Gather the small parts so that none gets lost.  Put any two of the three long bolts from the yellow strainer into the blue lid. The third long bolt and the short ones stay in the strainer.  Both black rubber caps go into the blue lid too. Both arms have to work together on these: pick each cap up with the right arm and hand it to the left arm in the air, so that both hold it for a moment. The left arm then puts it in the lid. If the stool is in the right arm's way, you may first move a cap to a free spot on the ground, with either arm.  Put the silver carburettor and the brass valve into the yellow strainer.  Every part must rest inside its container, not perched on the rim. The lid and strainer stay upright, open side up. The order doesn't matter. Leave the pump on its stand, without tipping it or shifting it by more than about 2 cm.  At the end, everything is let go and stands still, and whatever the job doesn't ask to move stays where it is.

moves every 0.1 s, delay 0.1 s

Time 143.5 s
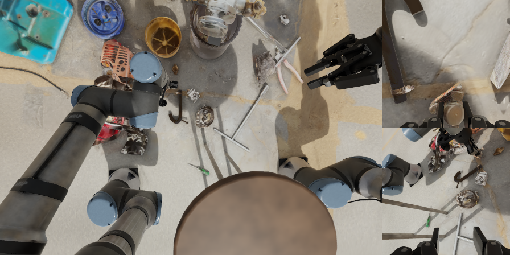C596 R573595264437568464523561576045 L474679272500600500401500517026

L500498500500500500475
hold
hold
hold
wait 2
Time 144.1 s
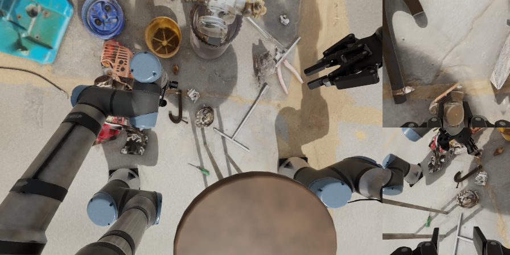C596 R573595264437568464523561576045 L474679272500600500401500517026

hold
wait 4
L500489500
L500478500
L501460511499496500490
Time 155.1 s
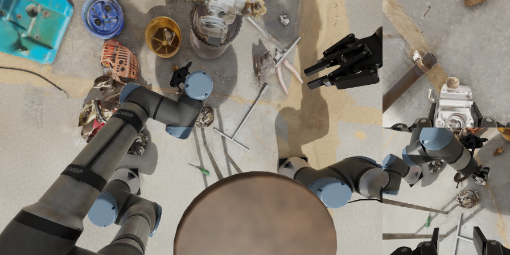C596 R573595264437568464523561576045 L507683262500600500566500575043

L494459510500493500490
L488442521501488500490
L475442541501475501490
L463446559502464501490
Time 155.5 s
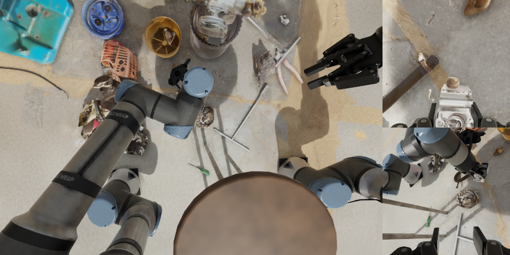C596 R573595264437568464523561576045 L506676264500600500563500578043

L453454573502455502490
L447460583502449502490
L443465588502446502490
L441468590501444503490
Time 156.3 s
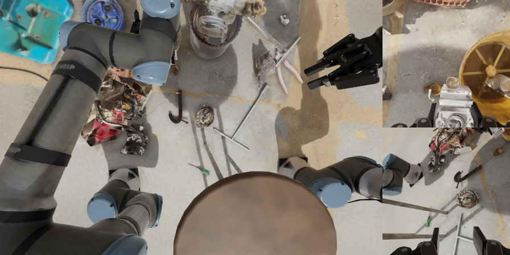C596 R573595264437568464523561576045 L482657302496600500486499599043

L464521554501466502490
L476536536500478501490
L486547520500487501490
L493553511500493500490
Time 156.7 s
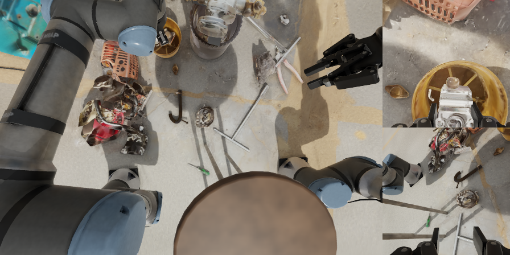C596 R573595264437568464523561576045 L472660316494600499457498590043

L497553505500497500490
L499552502
L500543500
L500535500
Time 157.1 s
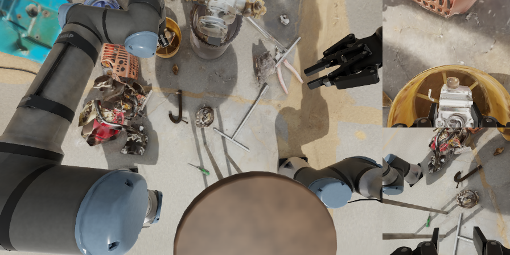C596 R573595264437568464523561576045 L471673318494600499453498588043

L500523500
L500514500
L501507500
L501503500
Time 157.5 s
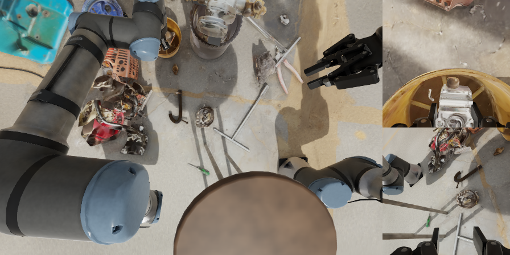C596 R573595264437568464523561576045 L471680318494600499453498588043

hold
hold
hold
hold
L500499499500500500514
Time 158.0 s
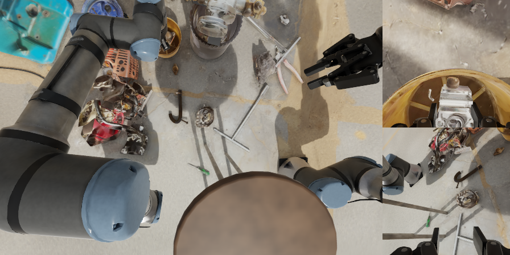C596 R573595264437568464523561576045 L471681319494600499453498588043

L500499499500500500511
L500499500500500500511
L500499500500500500511
L500498500500500500511
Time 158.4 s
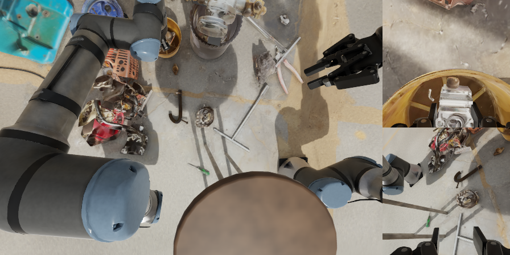C596 R573595264437568464523561576045 L471681318494600499453499588049

hold
hold
hold
hold
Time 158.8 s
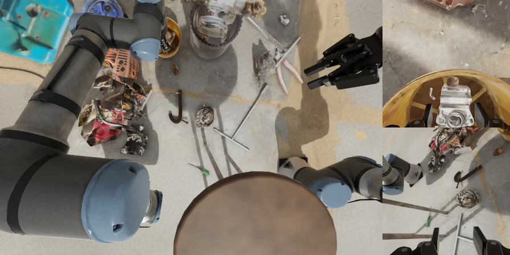C596 R573595264437568464523561576045 L471680318494600498453499588054

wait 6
L500490500
L500480500
L500459500
L500441500
L497426497
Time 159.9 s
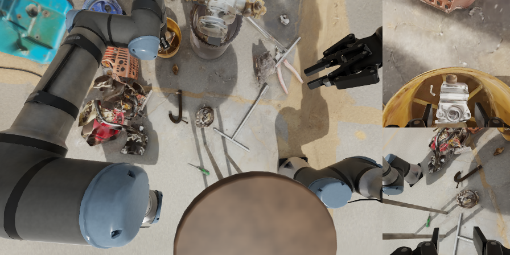C596 R573595264437568464523561576045 L471676318494600499453499588054

L493417494
L478417484
L463420474
L454430468
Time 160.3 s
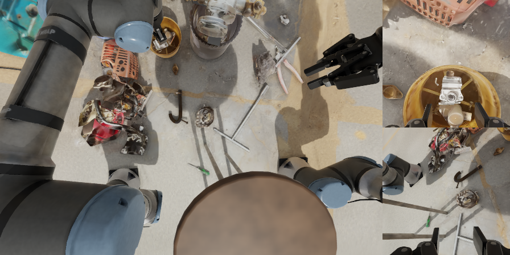C596 R573595264437568464523561576045 L469657317494600499453498588054

L450439465
L456454469
L464466474
L476478482
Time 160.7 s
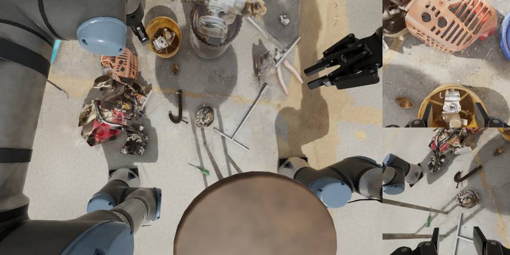C596 R573595264437568464523561576045 L459642310494600499453498588054

L485488489
L491494494
L495498497
L497499498
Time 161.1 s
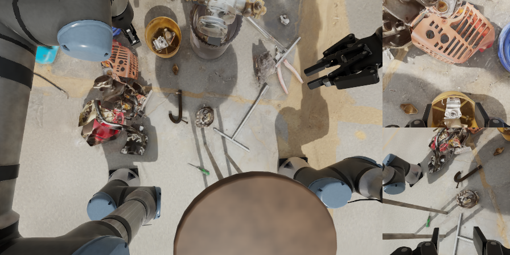C596 R573595264437568464523561576045 L454638306494600499453498588054

L498500499
hold
hold
hold
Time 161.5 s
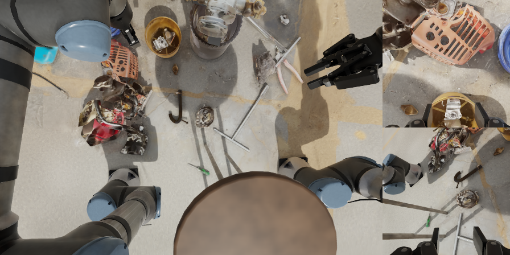C596 R573595264437568464523561576045 L454637306494600499453498588054

hold
hold
hold
hold
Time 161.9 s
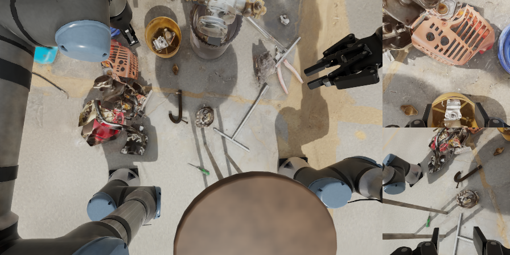C596 R573595264437568464523561576045 L454637306494600499453498588054

hold
hold
hold
hold
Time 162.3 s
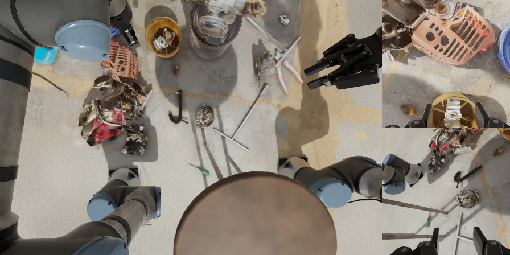C596 R573595264437568464523561576045 L454637306494600499453498588054

hold
hold
hold
hold
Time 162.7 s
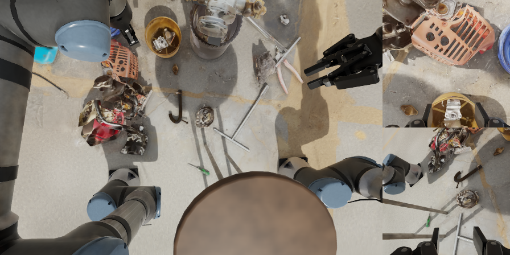C596 R573595264437568464523561576045 L454637306494600499453498588054

done
